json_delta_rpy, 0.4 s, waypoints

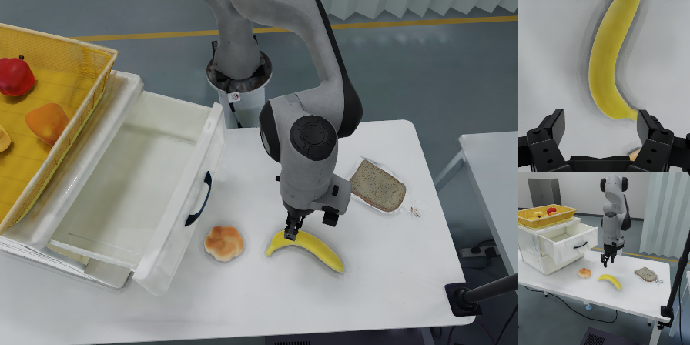R 659 55 135, -1 -1 -100, 88 -48 0, 64. Camera 939 -54 862, -50 5 -87, 16 99 -3

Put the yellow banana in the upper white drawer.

{"arm": {"position": {"x": 11.5, "y": 18.6, "z": -18.8}, "rotation": {"roll": 0.3, "pitch": -0.2, "yaw": 1.2}}}
